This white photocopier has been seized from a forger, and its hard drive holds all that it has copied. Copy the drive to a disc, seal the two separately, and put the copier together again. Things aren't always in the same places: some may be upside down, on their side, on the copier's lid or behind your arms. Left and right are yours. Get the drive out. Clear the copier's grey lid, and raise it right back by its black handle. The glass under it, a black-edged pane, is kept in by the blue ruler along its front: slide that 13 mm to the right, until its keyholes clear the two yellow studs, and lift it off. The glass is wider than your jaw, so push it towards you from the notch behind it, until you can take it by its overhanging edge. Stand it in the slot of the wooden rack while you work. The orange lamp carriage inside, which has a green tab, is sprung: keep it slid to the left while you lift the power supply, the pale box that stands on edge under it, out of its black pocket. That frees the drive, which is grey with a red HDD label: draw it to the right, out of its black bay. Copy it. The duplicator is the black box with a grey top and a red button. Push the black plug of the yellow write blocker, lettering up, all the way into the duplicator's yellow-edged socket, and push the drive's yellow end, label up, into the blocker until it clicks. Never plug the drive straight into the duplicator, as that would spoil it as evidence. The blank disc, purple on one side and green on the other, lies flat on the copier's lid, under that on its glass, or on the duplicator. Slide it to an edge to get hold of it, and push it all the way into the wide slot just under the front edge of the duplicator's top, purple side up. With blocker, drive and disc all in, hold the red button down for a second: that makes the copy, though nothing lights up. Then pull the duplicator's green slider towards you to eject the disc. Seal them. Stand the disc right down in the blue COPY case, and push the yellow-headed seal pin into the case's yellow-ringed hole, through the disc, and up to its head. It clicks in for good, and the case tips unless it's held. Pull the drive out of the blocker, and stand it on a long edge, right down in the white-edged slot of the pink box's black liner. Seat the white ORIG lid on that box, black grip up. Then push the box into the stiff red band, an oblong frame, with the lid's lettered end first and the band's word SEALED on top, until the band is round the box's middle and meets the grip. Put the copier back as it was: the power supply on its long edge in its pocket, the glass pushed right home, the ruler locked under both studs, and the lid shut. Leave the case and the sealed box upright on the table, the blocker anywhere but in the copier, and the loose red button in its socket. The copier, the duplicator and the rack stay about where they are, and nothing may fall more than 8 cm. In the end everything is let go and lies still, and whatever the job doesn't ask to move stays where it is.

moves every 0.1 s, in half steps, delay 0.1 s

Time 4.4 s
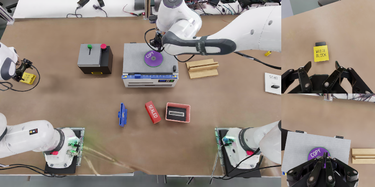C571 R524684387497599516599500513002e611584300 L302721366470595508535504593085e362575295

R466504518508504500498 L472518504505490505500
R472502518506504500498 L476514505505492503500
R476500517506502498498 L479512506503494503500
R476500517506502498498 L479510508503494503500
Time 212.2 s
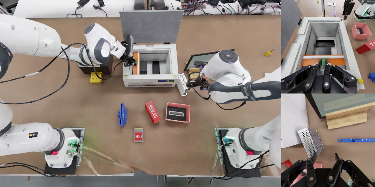C571 R580714333496600499600504495069e637566271 L488707376553585500499501400014e387584310

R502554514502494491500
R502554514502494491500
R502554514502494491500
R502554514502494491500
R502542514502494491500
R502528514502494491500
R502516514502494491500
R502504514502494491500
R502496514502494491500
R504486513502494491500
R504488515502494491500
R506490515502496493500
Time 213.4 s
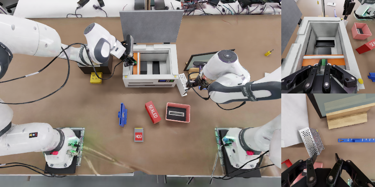C571 R580714333497600499600503496069e637566271 L488707376553585500499501400014e387584310

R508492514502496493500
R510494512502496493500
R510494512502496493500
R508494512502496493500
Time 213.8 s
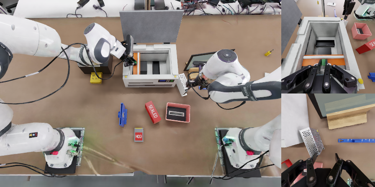C571 R580713333498600499600502496069e637566270 L488707376553585500499501400014e387584310

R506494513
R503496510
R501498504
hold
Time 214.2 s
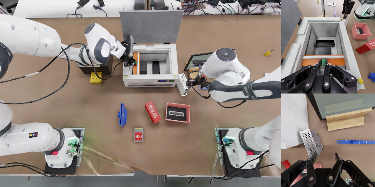C571 R581712335500600500600500498069e637566270 L488707376553585500499501400014e387584310

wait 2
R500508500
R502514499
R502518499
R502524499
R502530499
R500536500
